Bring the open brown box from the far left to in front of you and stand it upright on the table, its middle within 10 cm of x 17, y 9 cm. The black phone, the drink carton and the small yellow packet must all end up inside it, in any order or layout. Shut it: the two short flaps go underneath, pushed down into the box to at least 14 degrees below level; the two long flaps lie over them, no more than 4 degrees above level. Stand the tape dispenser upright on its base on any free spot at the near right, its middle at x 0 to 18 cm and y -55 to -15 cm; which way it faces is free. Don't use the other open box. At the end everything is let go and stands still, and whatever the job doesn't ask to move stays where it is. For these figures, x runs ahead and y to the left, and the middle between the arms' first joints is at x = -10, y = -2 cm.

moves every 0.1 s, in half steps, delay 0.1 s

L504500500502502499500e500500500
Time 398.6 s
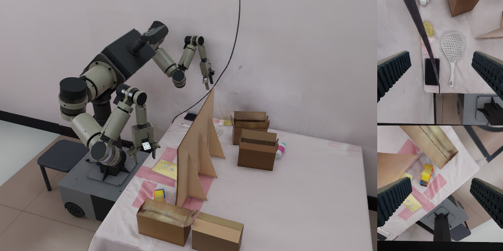C535 R452739525498600499410497456077e417703499 L536758732522597492464500407076e485726710

L517502497504510500500e501500502
L530506491508522497500e505500504
L545510486511530495500e506502506
L556514480514538496500e508502509
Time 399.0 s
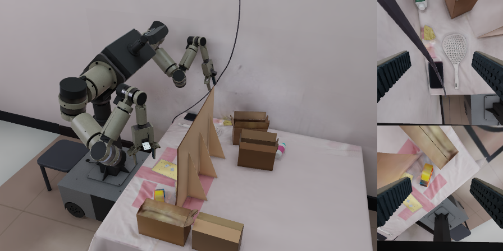C535 R452739525498600499410497456077e417703499 L541759730523597494453505412076e486726710

L561518469517546497500e511502510
L566522459517550497500e511502510
L567530449516552495500e511500510
L562536440514554496500e509502511
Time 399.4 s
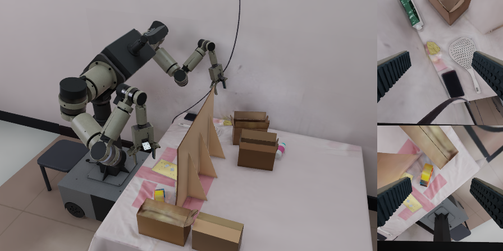C535 R452739525498600499410497456077e417703499 L555763723525597497426517435076e488726712

L552542432511554498500e512502511
L544546430509550499500e512502511
L532552431507548500500e512502511
L522554432506544501500e509502511
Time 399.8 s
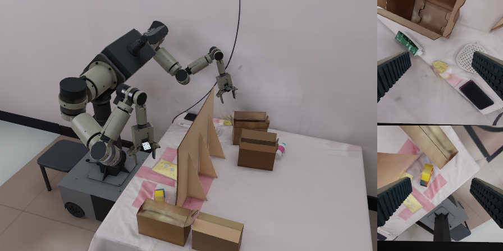C535 R452739525498600499410497456077e417703499 L566773708525597495407522471076e490727715

L511552439504538502500e509502511
L503546448502534503500e508502509
L500540458501526502500e507500507
L498530471501518502500e503502505
